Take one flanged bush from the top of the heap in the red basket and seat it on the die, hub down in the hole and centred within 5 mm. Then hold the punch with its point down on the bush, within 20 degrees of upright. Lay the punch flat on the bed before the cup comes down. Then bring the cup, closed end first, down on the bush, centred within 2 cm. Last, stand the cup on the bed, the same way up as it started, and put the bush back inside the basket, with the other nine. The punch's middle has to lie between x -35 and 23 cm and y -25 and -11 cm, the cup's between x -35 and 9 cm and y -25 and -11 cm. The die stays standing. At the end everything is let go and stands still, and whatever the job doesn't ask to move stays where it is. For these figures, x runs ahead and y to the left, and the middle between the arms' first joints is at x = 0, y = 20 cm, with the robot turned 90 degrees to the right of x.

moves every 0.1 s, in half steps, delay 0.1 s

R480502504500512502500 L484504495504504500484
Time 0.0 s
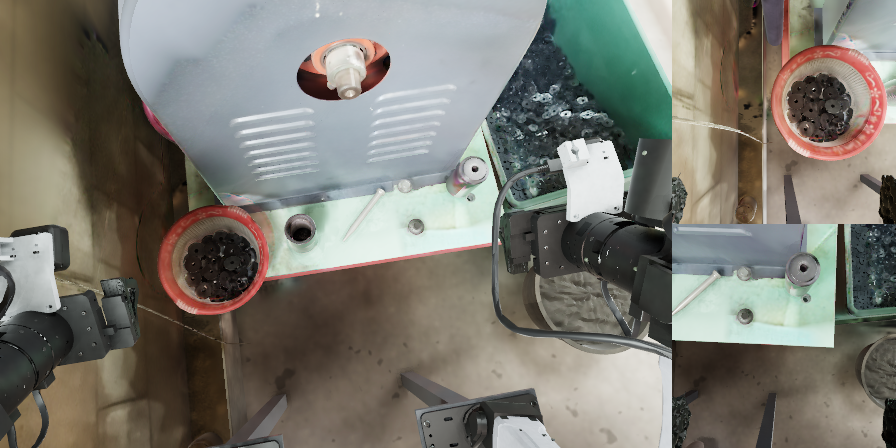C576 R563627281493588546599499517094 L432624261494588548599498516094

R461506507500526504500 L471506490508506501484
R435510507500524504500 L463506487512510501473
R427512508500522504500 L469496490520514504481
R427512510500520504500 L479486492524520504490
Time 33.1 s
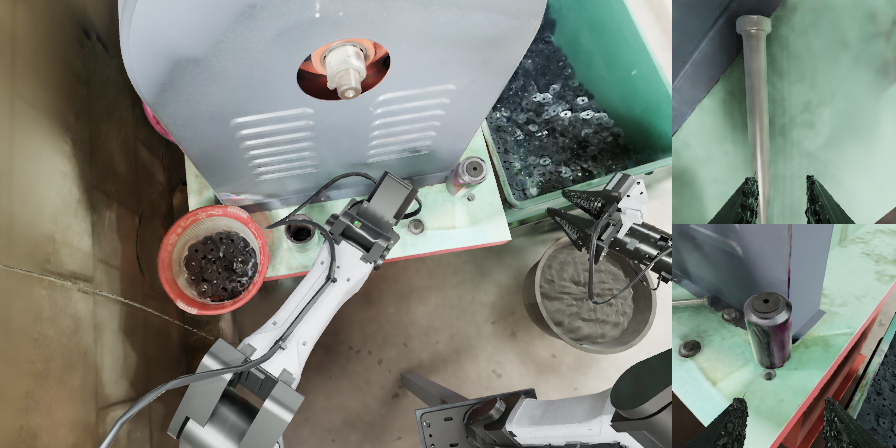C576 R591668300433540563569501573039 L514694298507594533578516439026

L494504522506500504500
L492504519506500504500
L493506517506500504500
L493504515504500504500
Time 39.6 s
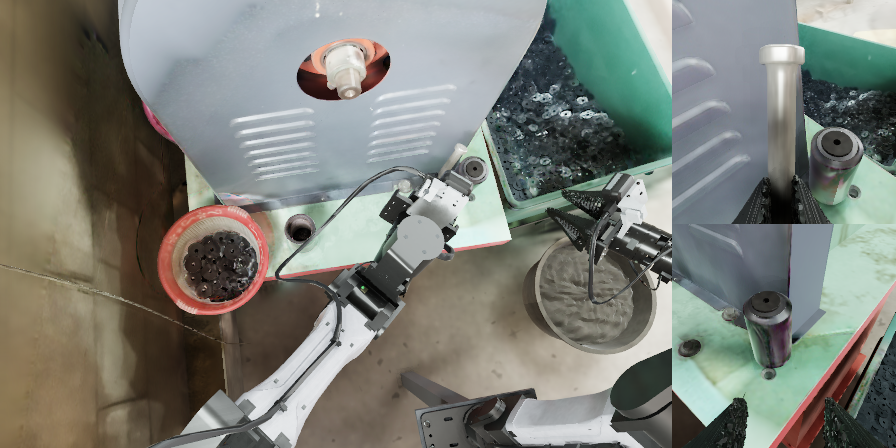C576 R591668300433540563569501573039 L542660308548531582585509448012

L576362528562500447490
L562356523558500450490
L558372507556504452490
L548384496554506454490
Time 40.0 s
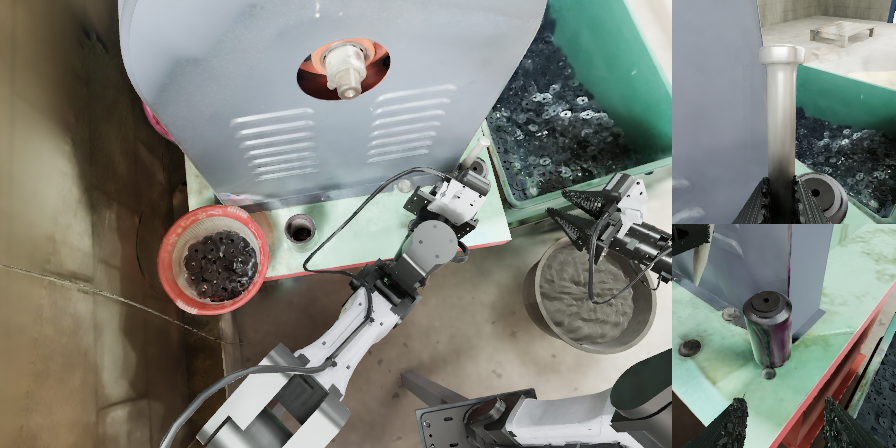C576 R591668300433540563569501573039 L551661313551513585585506448012

L551396516554504456490
L548410524547504462490
L542412527543502465490
L529406516538502471490
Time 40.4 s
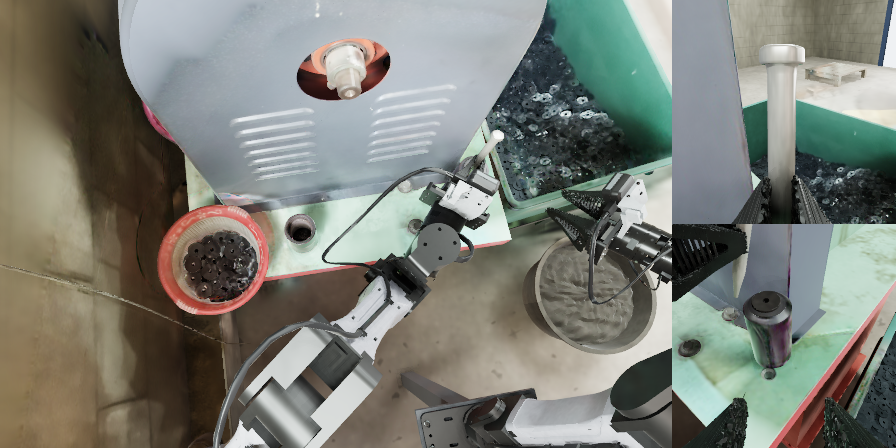C576 R591668300433540563569501573039 L559662318552496585585501448012

L518410503534502477490
L513422493527504482490
L511434491523504486490
L509440491521502488490
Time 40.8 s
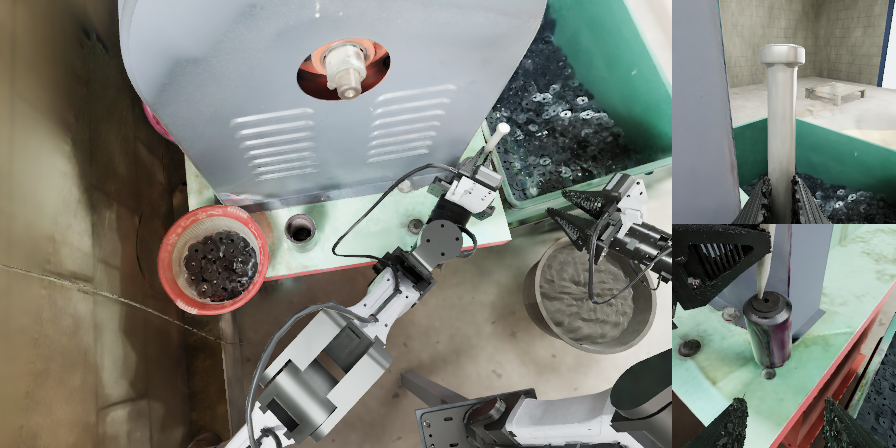C576 R591668300433540563569501573039 L561662321551488585586500448012

L509442491521502488490
L509448493519502489490
L511454493517502491490
L511460493515502493490
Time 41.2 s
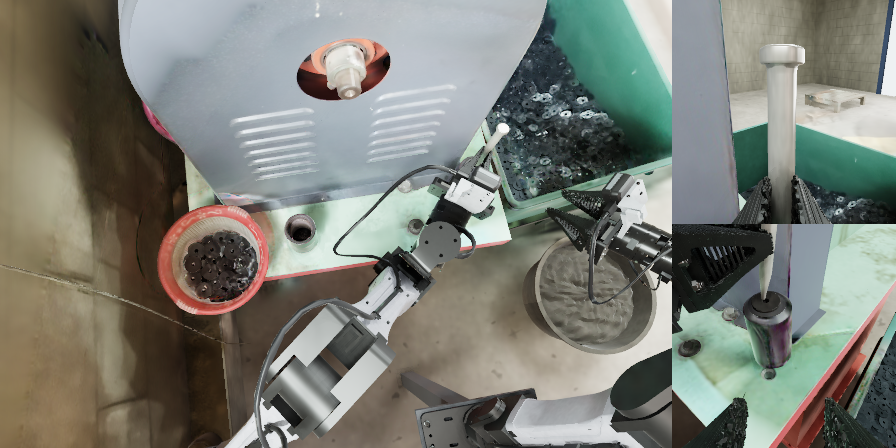C576 R591668300433540563569501573039 L561662321551485585586499448012

L509462493514502495490
L509460493514504495490
L509460493512504497490
L509462493512502497490
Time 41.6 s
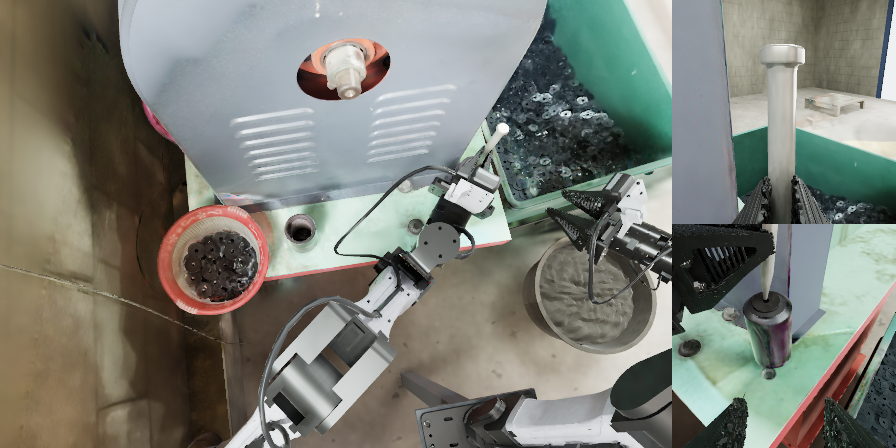C576 R591668300433540563569501573039 L561662321551484585586499448012

L509462493512502497490
L509460493512502497490
L509462493512502497490
L507462492510502495490
L507464492508504495490
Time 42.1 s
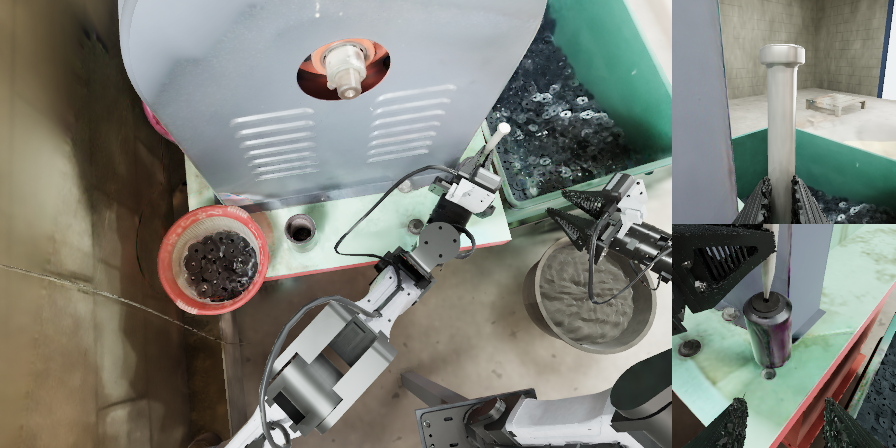C576 R591668300433540563569501573039 L562661322551483585586500449012

L503470492506502494490
L502476494506502496490
L500480496504502496490
L500482496
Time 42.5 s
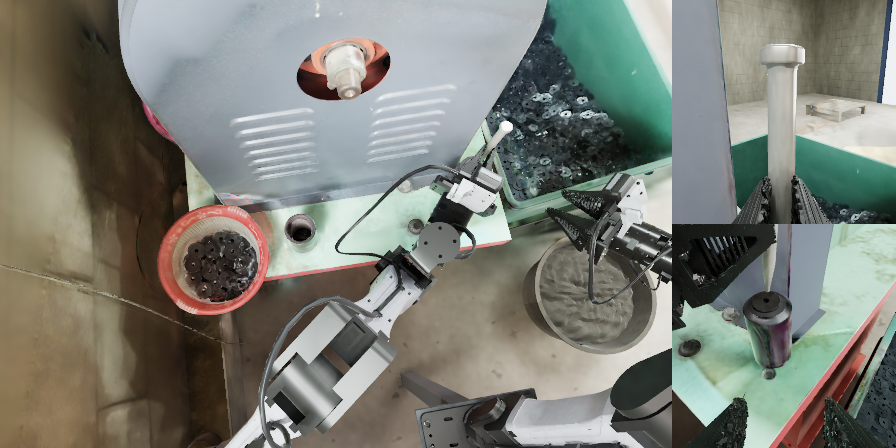C576 R591668300433540563569501573039 L562660321551480584586500449012

L502486498
L500488498
L500488500
L500490500
L500490500
L500490500
L500490500
L500490500
L500492500
L498492500
L498492500
L498494500
L500492500
L500494500
L500494500
L500494500
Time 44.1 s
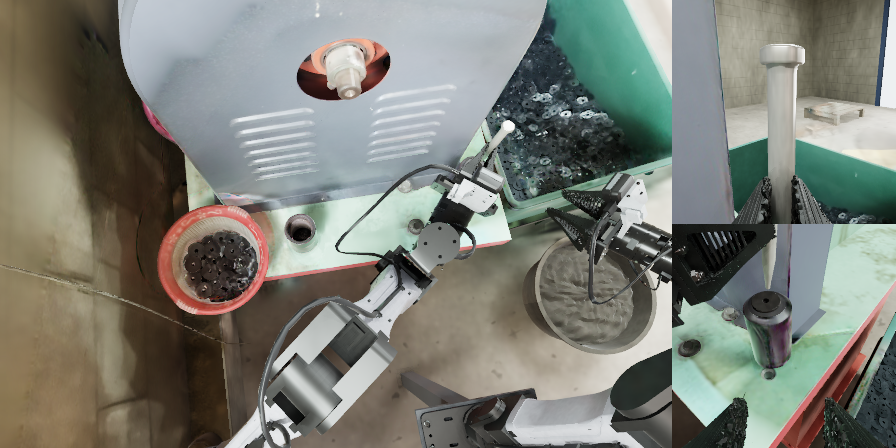C576 R591668300433540563569501573039 L562658321551479583585500448012

hold
hold
L500504500
L500506500
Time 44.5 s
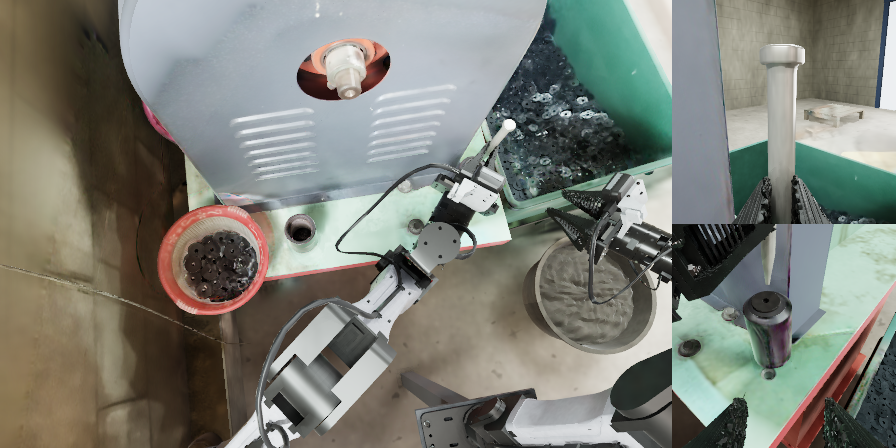C576 R591668300433540563569501573039 L562657321551478583585500448012

L500506500
L500506500
L500504500
L500514498
L498520496
L498524496
L498530496
L498534496
L498536494
L498542496
L498548496
L498550496
L498552496
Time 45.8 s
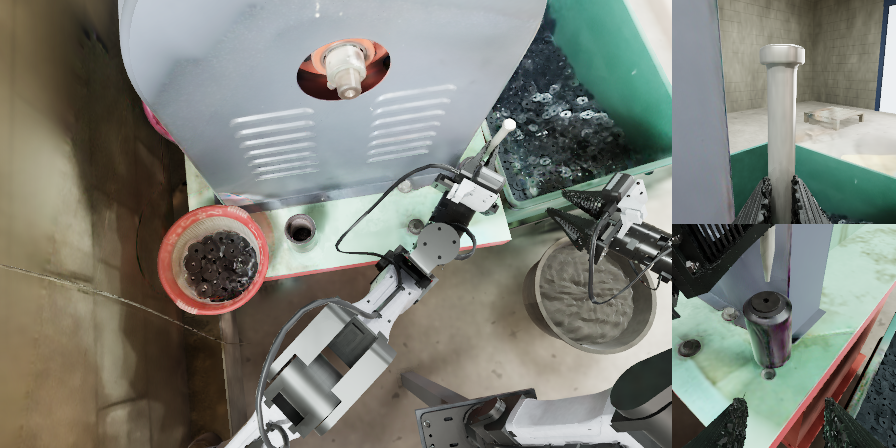C576 R591668300433540563569501573039 L562656321551477583585500448012

L500556496
L500556496
L500558496496500504490
L500558498496500504490
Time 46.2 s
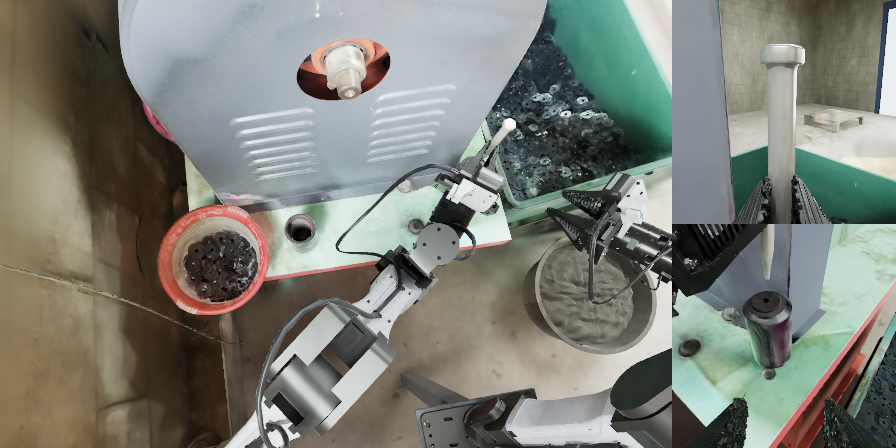C576 R591668300433540563569501573039 L562656321550476583585500448012

L500560498496500506490
L502556498494500506490
L500536498496500506490
L500510498
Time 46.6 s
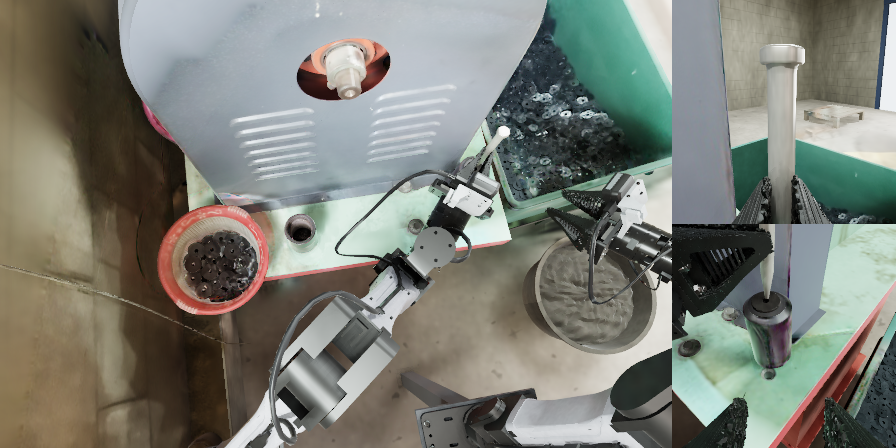C576 R591668300433540563569501573039 L562662321551477583585500448012

L500506500
L500506500
L500506500
L500506500
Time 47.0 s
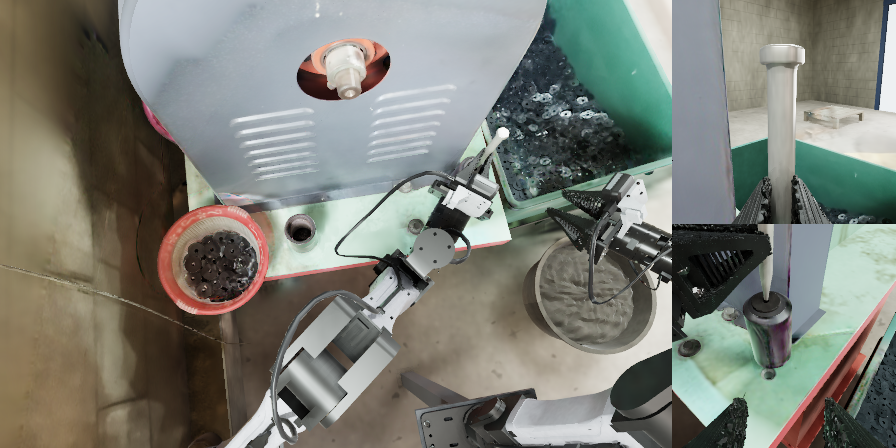C576 R591668300433540563569501573039 L561662320551477583585500448012

L500506500
L502506500
L502506502
L502506502
L500506502
L502506502
L502492504494500506490
L504478504491500507490
L500464502485500513490
L496452500481498515490
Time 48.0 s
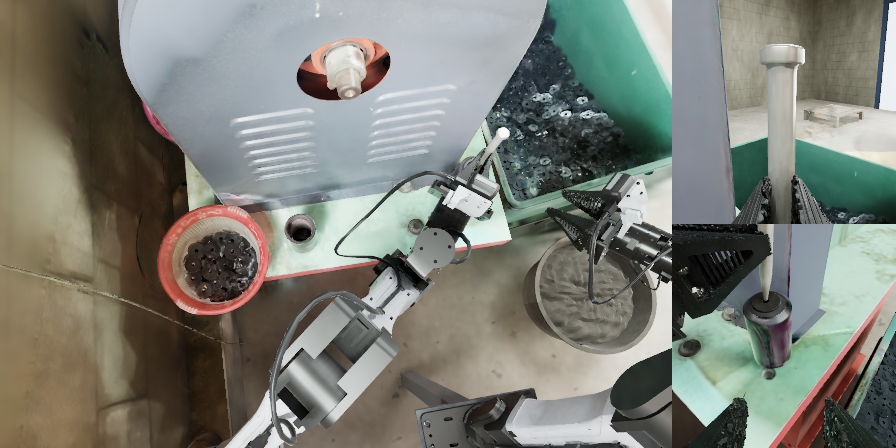C576 R591668300433540563569501573039 L562662321551479583585500448012

L477460482472498522490
L460466469468496526490
L445476456464496527490
L440480451464496527490
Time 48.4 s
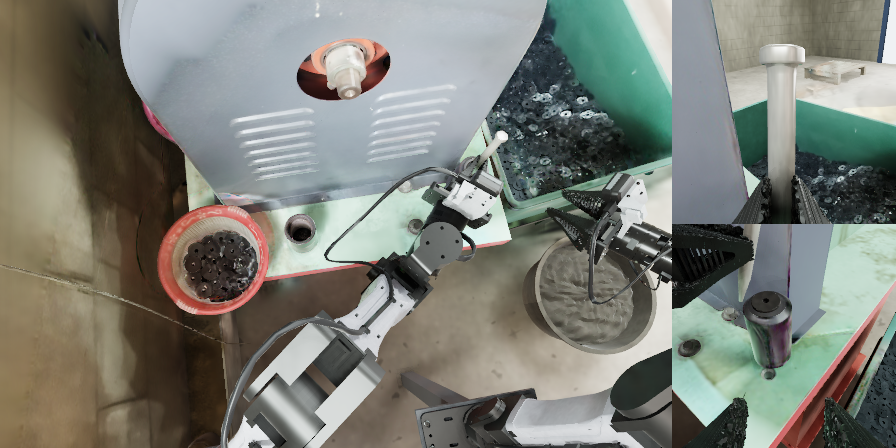C576 R591668300433540563569501573039 L558664317553502585585506447012

L436480449464494525490
L432480449464494525490
L429484454466494525490
L427492458466492525490
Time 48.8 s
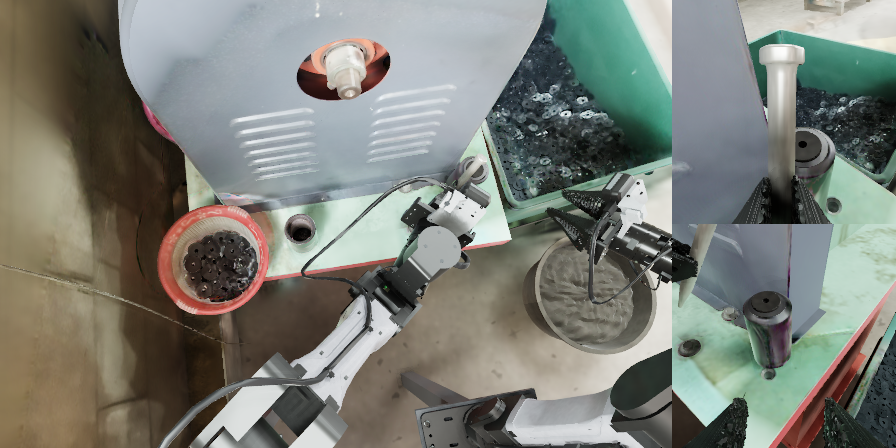C576 R591668300433540563569501573039 L549667307550530581583510445012

L431500464464492525490
L432506471464492525490
L431506479464492525490
L435498485466490525490
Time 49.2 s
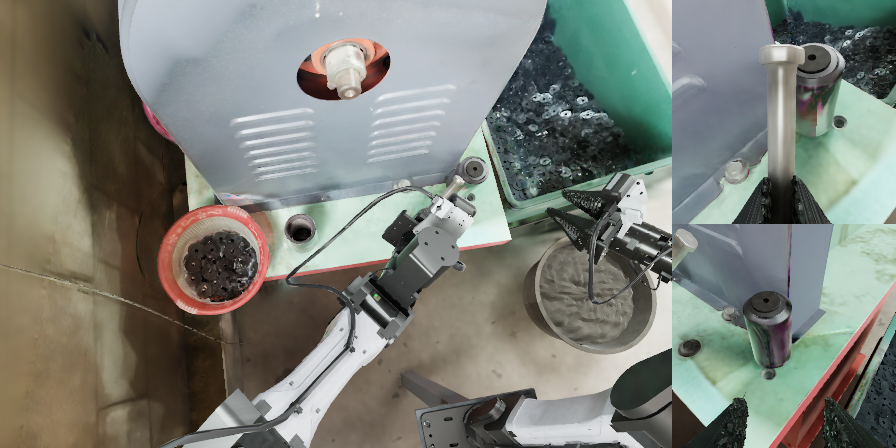C576 R591668300433540563569501573039 L540674300541555573581515444012

L442486493468492522490
L448478498472492520490
L448488500470492522490
L444502498468492524490
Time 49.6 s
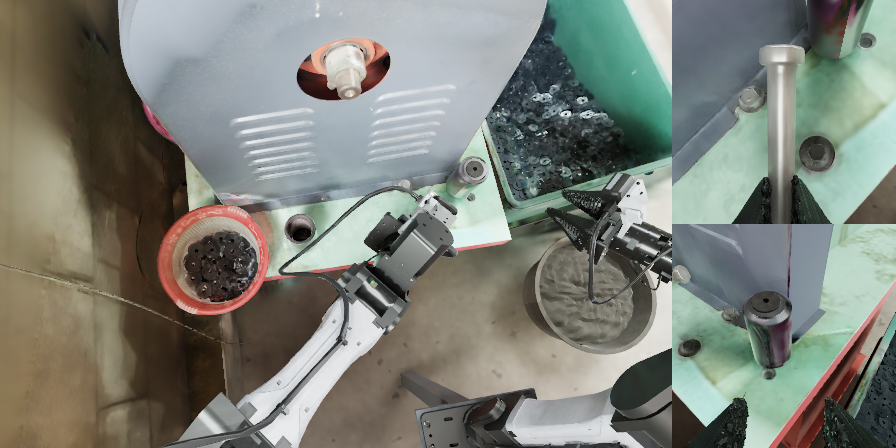C576 R591668300433540563569501573039 L531680297528574561580517442012

L444518498466494527490
L442542495461494531490
L450548504466494529490
L461540515470496526490
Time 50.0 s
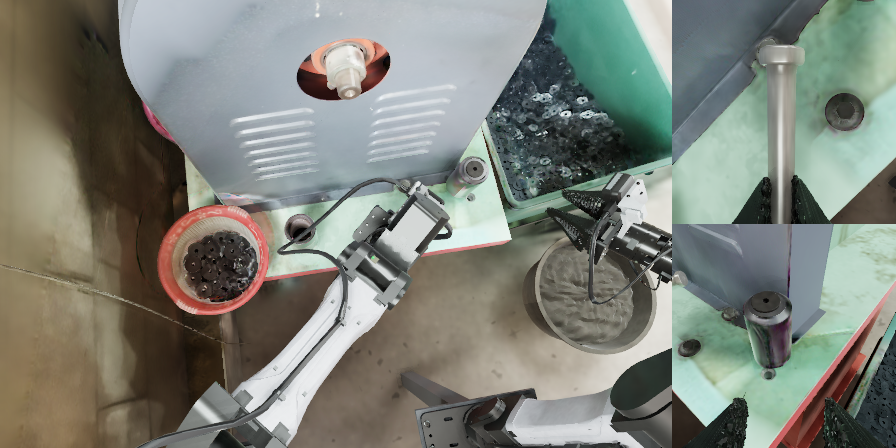C576 R591668300433540563569501573039 L524684296516586548580518442012

L474530524481496517490
L484522527491498509490
L486516519496498506490
L489512513
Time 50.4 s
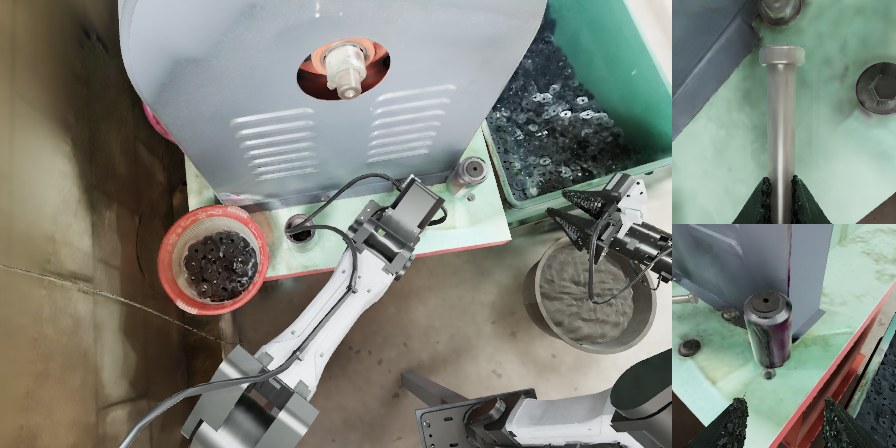C576 R591668300433540563569501573039 L521692298507592538579519441012

L491508511500498502490
L491506511500498502490
L491510511
L489514509
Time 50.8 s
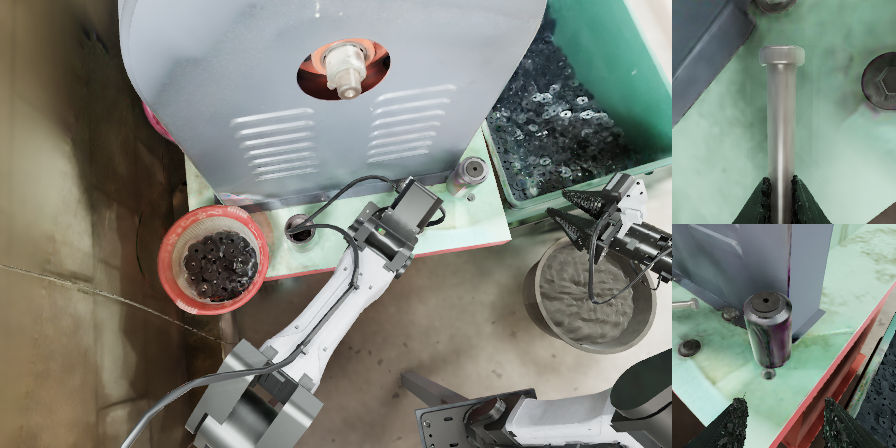C576 R591668300433540563569501573039 L521694298505593537579519441012

L487516509500498502490
L487516509500498502490
L491510511
L493506513
